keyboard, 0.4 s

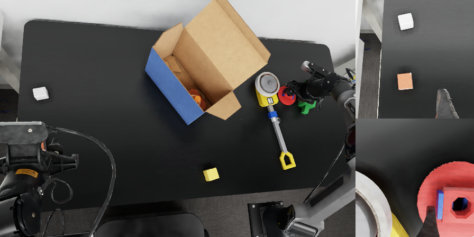R 660 811 339, 7 97 22, 95 1 -32, 60. L -131 581 80, -4 82 56, 100 0 7, 38. Camera 850, 24 94 25, 97 -25 0

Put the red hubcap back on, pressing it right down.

R> f13 w3 e1
